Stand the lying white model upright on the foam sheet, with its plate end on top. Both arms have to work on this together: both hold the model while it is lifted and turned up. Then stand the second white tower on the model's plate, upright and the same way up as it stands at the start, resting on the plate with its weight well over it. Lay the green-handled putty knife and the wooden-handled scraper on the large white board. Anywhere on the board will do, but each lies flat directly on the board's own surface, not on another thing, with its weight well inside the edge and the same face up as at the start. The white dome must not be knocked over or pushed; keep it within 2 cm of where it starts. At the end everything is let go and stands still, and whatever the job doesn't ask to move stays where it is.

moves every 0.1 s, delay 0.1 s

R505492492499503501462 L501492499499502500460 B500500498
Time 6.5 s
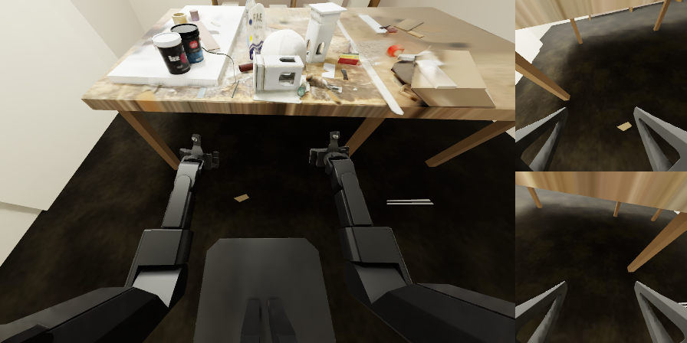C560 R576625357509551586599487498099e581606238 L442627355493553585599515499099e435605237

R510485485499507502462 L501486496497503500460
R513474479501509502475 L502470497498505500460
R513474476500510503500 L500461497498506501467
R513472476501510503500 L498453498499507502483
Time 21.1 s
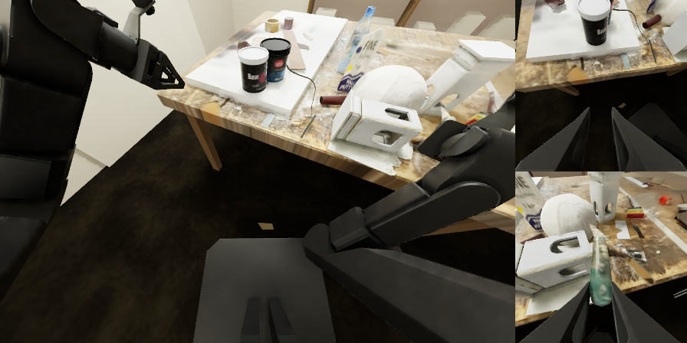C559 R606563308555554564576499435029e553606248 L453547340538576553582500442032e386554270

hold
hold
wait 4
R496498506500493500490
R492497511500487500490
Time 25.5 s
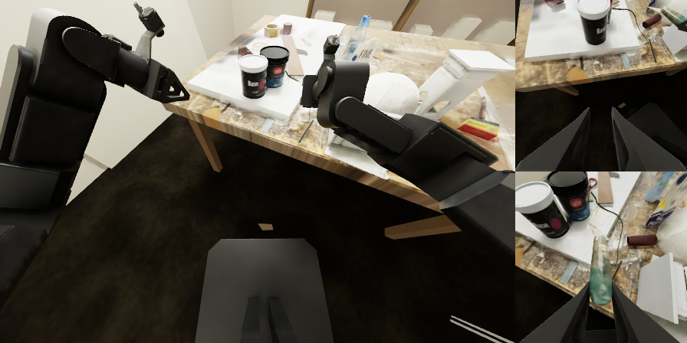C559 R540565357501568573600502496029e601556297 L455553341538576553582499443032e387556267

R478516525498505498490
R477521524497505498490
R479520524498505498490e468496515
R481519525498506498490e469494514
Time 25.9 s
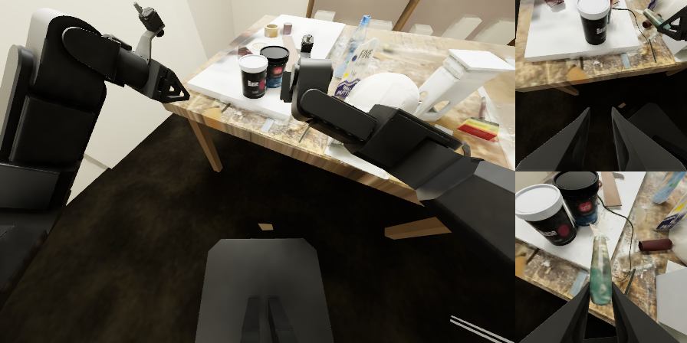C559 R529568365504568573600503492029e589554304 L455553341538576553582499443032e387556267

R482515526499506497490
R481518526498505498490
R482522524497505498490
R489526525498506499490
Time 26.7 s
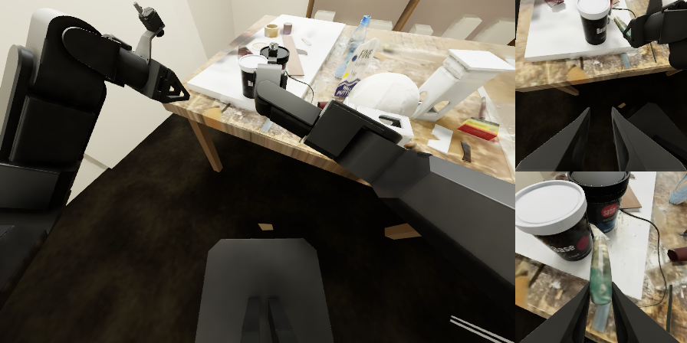C559 R513576382509566575599501487029e566557308 L454553341538576553582499443032e387556267

R502530511496503499490
R502526506496502499490
R505526503496503499490
R506524503497503499490
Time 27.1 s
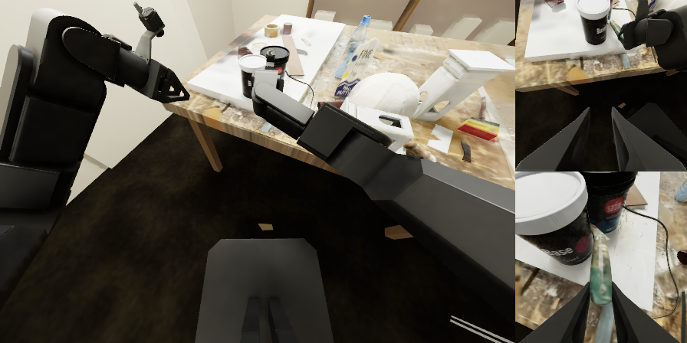C559 R512581387510566575599501486029e563559307 L454553341538576553582499443032e387556267

R504524501496502500490
R504524500496502499490
R506522500496502499490
R505522500496502499490
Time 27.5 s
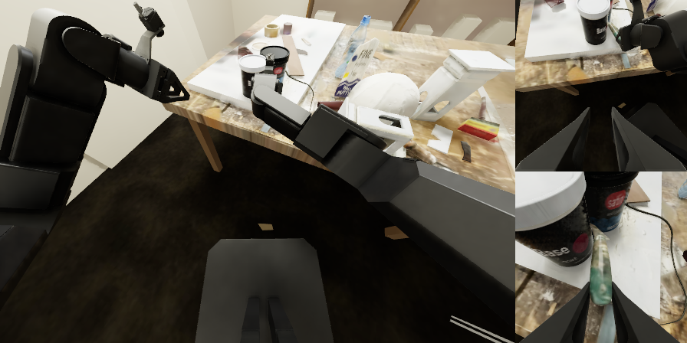C559 R511584388510566575599501486029e561560307 L454553341538576553582499443032e387556267

R505522500497502500490
R505520499497502499490
R505518497496502499490
R506515497497501499490
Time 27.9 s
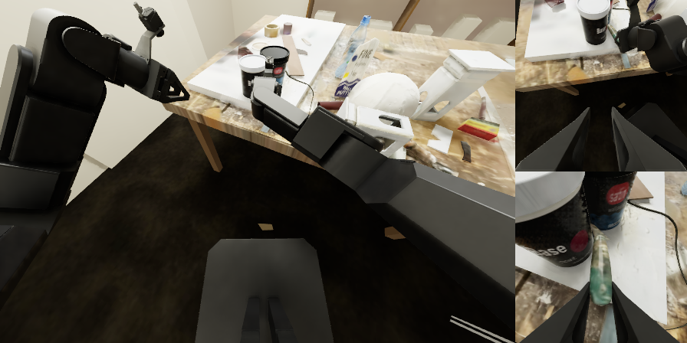C559 R511587389510566574599501485029e560561306 L454553341538576553582499443032e387556267

R505513498497501499490
R506513497497501499490
R506513497497502499490
R505511498
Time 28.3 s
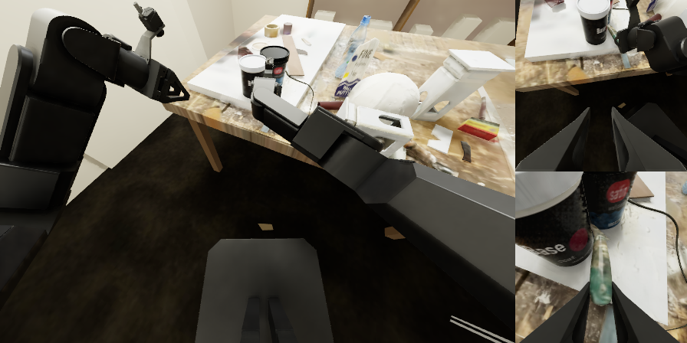C559 R511588389511566574599501485029e560561306 L454553341538576553582499443032e387556267

R504508499
R501502499
hold
hold
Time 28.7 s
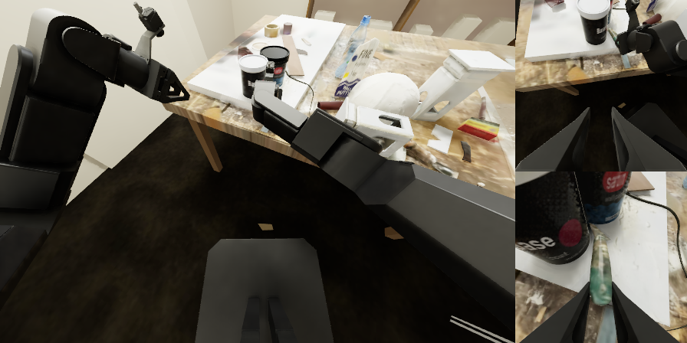C559 R512590388512568573599500484029e560562306 L454553341538576553582499443032e387556267

R500499500500500500519
R500499500500500500519
R500499500500500500515
hold
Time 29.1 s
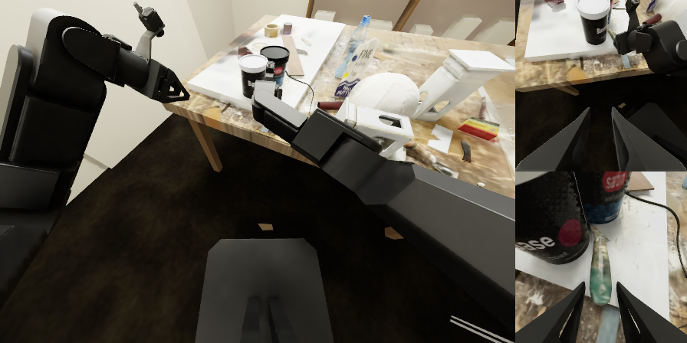C559 R512590388512568573599500484046e560562306 L454553341538576553582499443032e387556267

R500486496
R499473491
R500457487502493500514
R506445488503490500514
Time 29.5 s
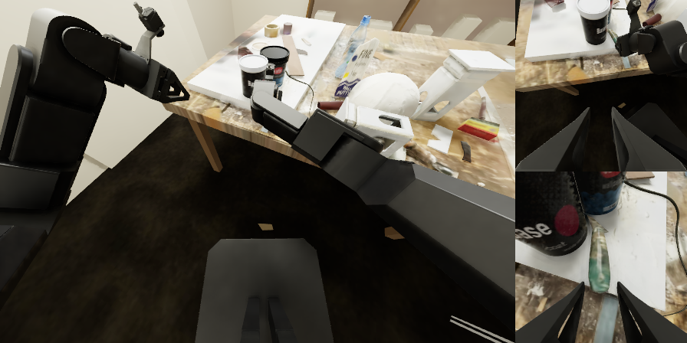C559 R512590384511572568599500484050e562561306 L454553341538576553582499443032e387556267

R517441483503487500509
R518444475501483500500
R525449471501483500500
R530455470501484500500e561470492
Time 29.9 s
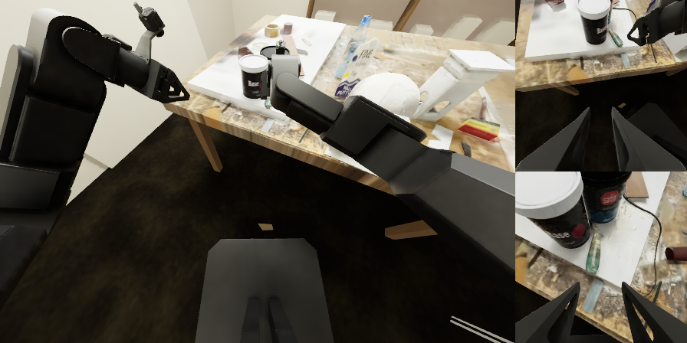C559 R519573376500575566600500501061e579553307 L454553341538576553582499443032e387556267

R532468475501488501500e555475488
R534474481504491499500
R529485482502493500500
R531488483502494501500
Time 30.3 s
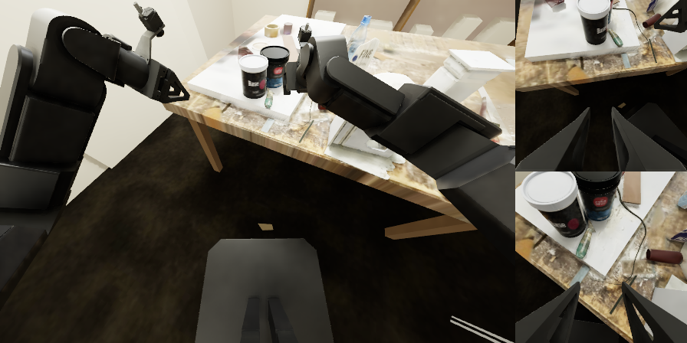C559 R532564367491576565599499515061e599546302 L454553341538576553582499443032e387556267

R534495483501495501500e541491476
R536497483501496500500e540489474
R537493484502495498500
R532495482501494500500
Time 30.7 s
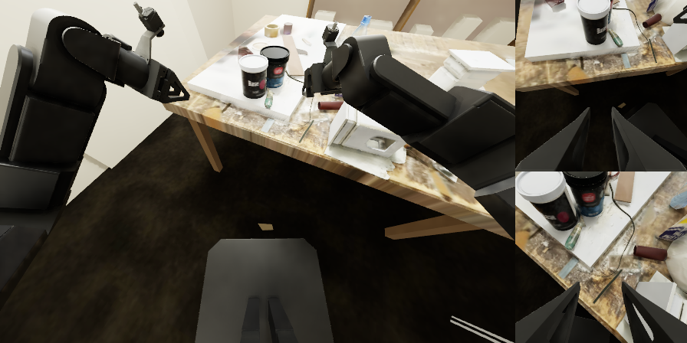C559 R545563362486576564598500521061e614543294 L454553341538576553582499443032e387556267

R534496483501496501500
R536496484501497500500
R535495484501496500500
R534495484501496500500
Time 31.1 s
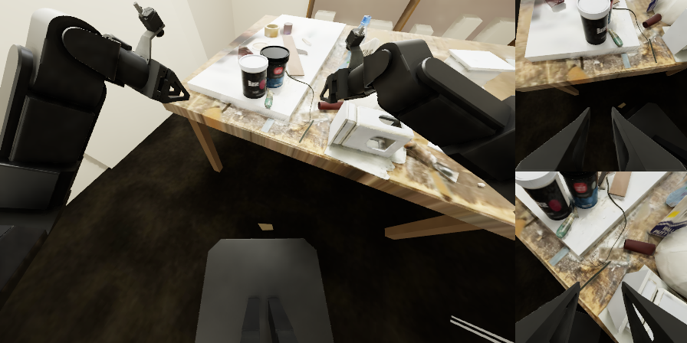C559 R558564357482576562596500528061e626542282 L455553341538576553582499443032e387556267

R536495484501497499500
R535495484501496499500
R535495484501496500500
R536496484501497500500
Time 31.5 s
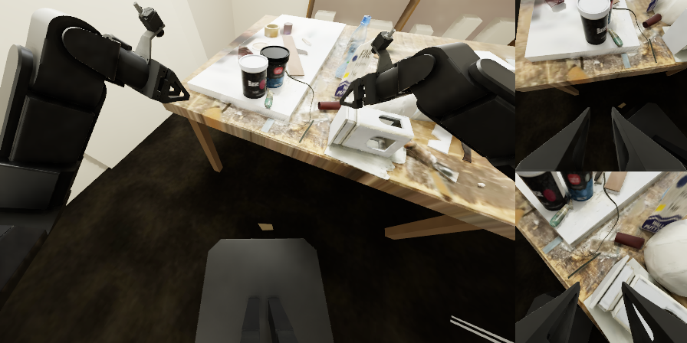C559 R571564352478576561594501534061e636538269 L455553341538576553582499443032e387556267

R537496484501497499500
R538496485500497499500
R540497486500498499500
R543498489500499499500
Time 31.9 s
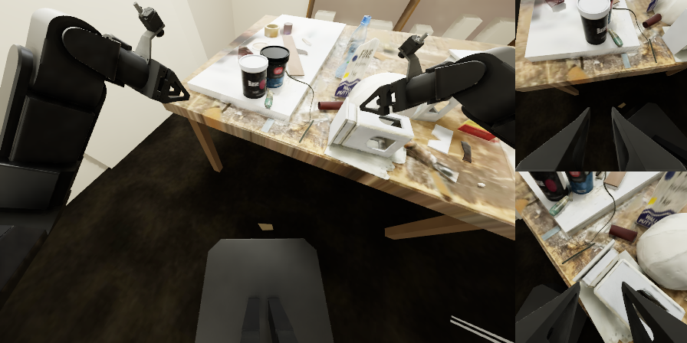C559 R583563345472575560591501541061e644531255 L455553341538576553582499443032e387556267

R544500488499499498500
R544498489500499498500
R543498488500499499500
R544499488499500499500
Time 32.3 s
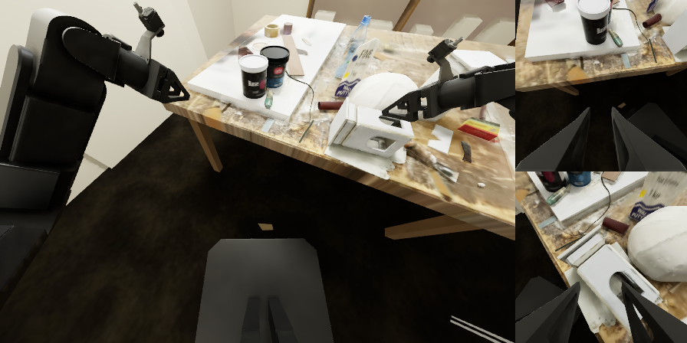C559 R596563340469576558589501546061e648523244 L455553341538576553582499443032e387556267

R544499488499500499500
R544498488500499499500
R545500487500499499500
R545503487499500499500
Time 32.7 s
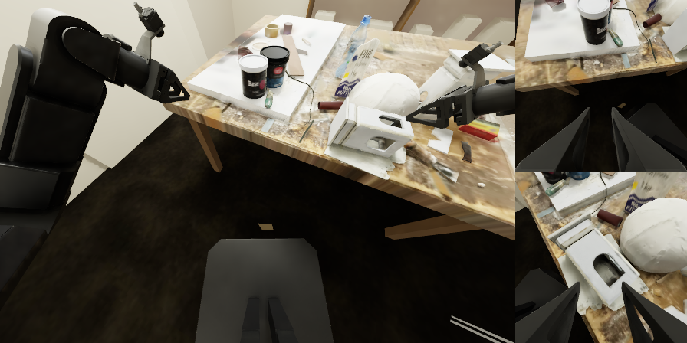C559 R610563335466575556586501552061e649515235 L455553341538576553582499443032e387556267

R544507487498500498500
R542510486498499499500
R543513486498499499500
R545515486498500498500
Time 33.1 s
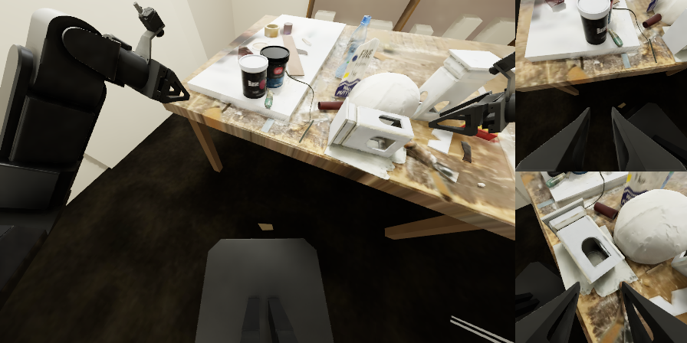C559 R622565330462575554583501556061e649510231 L455553341538576553582499443032e387556267

R544519486498500497500
R542520485498500497500
R540522486498500498500
R538522486498500498500
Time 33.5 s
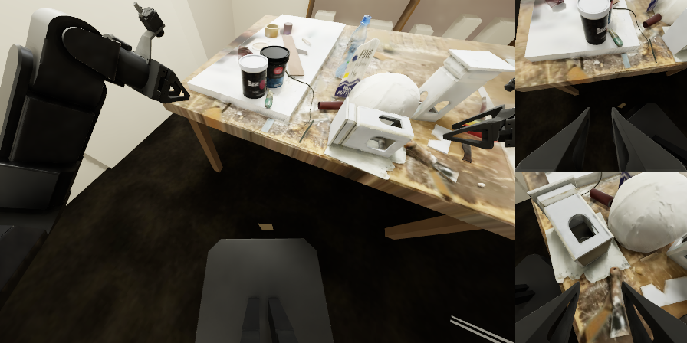C559 R635571326460575552580501560061e649509231 L455553341538576553582499443032e387556267

R527516491
R521516492498500499500
R515516493
R519518494499500499500
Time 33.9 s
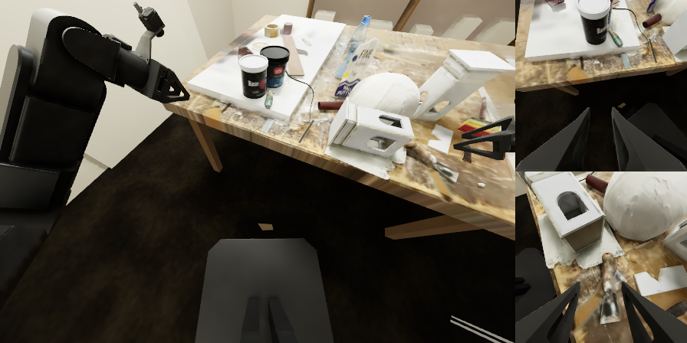C559 R644576322460576552579500561061e649509232 L455553341538576553582499443032e387556267

R515513493
R512510494
R510510494498499499500
R509511495
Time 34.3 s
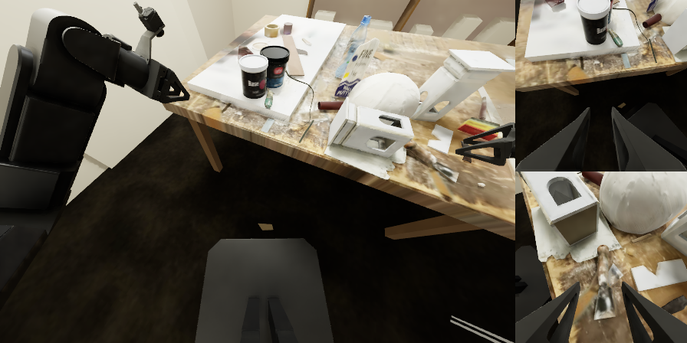C559 R649580321460576551578499562061e649511233 L455553341538576553582499443032e387556267

R509509497
R508507497
R509507496499499499500
R507508496
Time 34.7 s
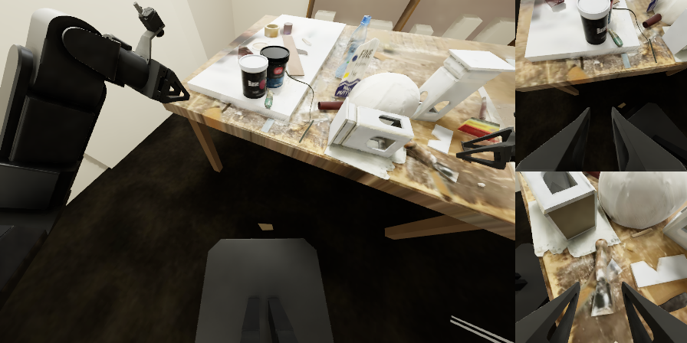C559 R652582319460576550578500563061e649513234 L455553341538576553582499443032e387556267

R506504499
R504501499
R503500499
hold
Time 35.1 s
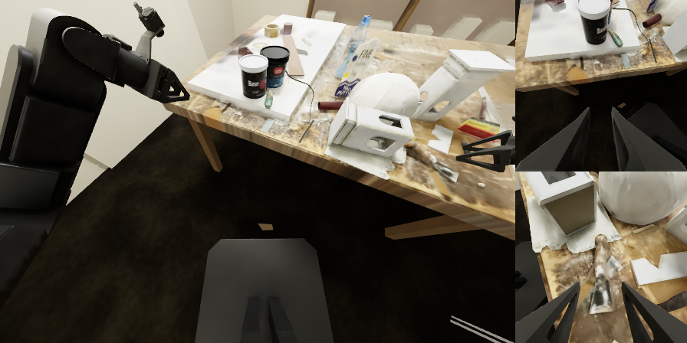C559 R653584319459577550578500563061e649514235 L455553341538576553582499443032e387556267

hold
hold
hold
hold
